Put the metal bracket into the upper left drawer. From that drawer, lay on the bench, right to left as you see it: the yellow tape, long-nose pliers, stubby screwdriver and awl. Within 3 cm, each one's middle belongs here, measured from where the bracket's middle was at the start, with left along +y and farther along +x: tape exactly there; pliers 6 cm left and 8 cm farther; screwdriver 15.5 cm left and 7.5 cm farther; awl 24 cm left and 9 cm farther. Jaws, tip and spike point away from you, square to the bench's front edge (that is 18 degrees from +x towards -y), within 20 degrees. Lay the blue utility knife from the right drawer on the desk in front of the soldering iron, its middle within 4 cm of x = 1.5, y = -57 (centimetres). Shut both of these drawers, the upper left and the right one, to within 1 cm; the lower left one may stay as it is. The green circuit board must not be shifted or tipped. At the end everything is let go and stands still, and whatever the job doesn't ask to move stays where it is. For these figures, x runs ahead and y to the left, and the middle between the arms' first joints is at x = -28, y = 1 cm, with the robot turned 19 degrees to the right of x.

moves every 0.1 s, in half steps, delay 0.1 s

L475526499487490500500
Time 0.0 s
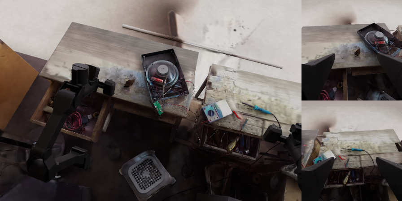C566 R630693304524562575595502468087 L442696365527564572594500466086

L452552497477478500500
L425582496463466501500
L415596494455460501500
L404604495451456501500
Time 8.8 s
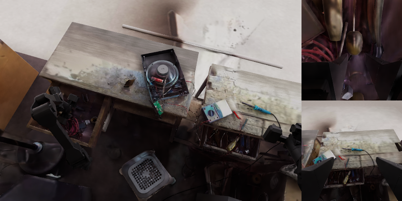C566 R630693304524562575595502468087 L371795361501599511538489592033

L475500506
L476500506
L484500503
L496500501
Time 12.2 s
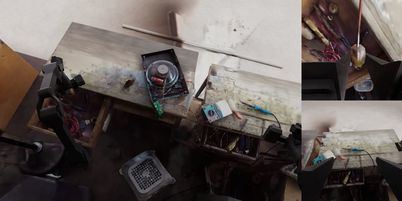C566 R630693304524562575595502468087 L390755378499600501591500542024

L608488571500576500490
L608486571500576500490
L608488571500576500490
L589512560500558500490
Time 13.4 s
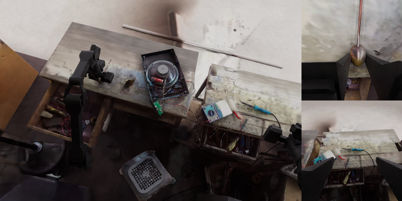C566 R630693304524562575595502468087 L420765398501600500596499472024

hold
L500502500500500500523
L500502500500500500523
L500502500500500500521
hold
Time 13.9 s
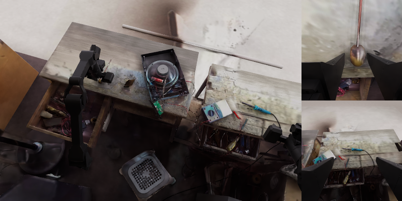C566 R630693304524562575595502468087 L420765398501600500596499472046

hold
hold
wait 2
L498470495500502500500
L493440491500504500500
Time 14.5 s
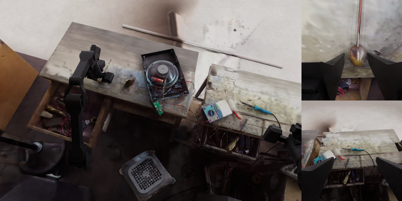C566 R630693304524562575595502468087 L420764398501600501596499472045

L458444476506532496500
L425466462511558493500
L401492451514576490500
L398502448512580490500
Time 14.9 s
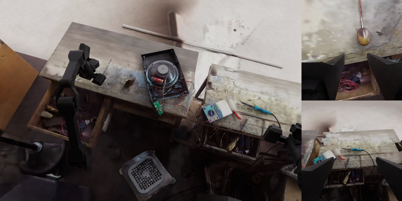C566 R630693304524562575595502468087 L408755391507600505582497442045

L398506448512582490500
L395506449514584490500
L395506444514584490500
L395506444514584490500
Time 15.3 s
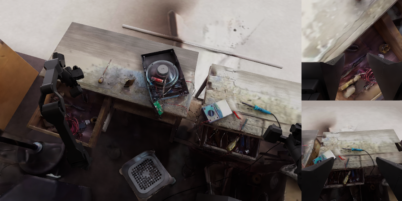C566 R630693304524562575595502468087 L386756381520598507536499407045

L399524450514582486500
L401544455513580483500
L421576471507568481500
L440598484503556480500
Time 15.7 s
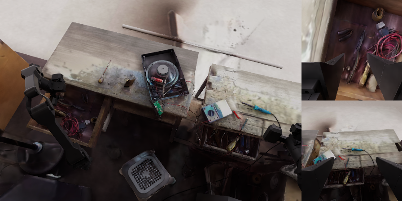C566 R630693304524562575595502468087 L367765372534594502483508402045

L462592494500536483500
L470572495500526487500
L485538499500512494500
L497512501
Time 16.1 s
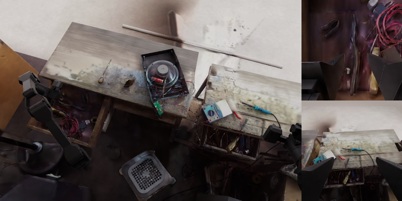C566 R630693304524562575595502468087 L361780371542590494466510407045

hold
hold
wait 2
L507524498501500503500
L519546501502500505500
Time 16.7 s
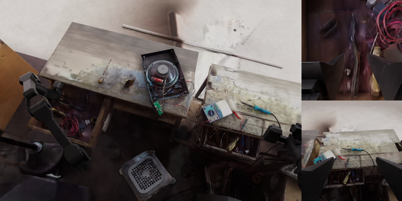C566 R630693304524562575595502468087 L362781371542590494466510407045

L523550500
L516540502501500504500
L513530498
L511530498
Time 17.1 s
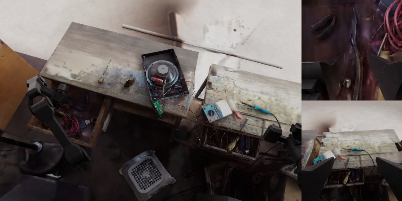C566 R630693304524562575595502468087 L365790372539592495465510407045

L511528498
L513528498
L507516498
L502506501
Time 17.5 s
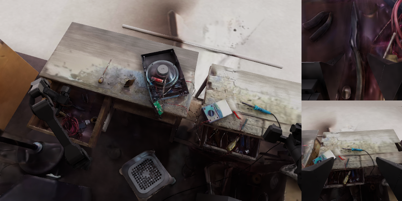C566 R630693304524562575595502468087 L367794371539592495465510407045

L503502499500500500474
L500500500500500500474
L501500498500500500487
hold
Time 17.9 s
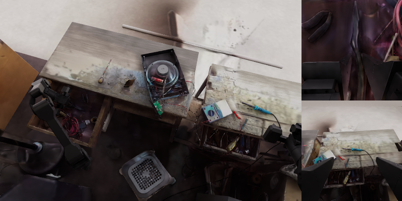C566 R630693304524562575595502468087 L367795371539592495465510407020

hold
hold
hold
L501484498500500500480
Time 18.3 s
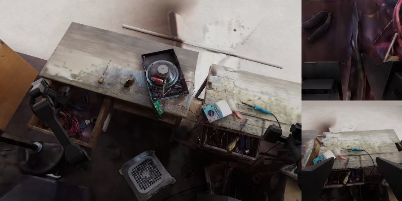C566 R630693304524562575595502468087 L367795371539592495465510407020

L502468494500500500480
L501450492500498500483
L500442489500500500484
L500444489500500500484
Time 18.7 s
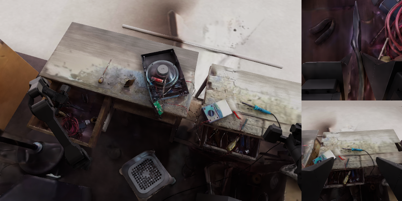C566 R630693304524562575595502468087 L368786370539592495466510407017

L502448490
L502470494
L501492496
hold
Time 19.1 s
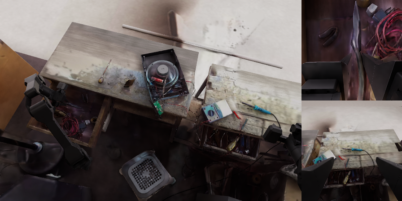C566 R630693304524562575595502468087 L368779369539592495466510406017

hold
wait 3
L509468505496488499490
L514434509493476502490
L529400519489462502490
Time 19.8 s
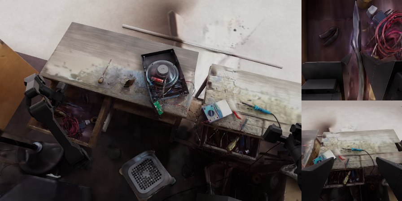C566 R630693304524562575595502468087 L369774369539592495473507404017

L540382525489452502490
L570402541489442500490
L592426557494436500490
L610462566496436499490
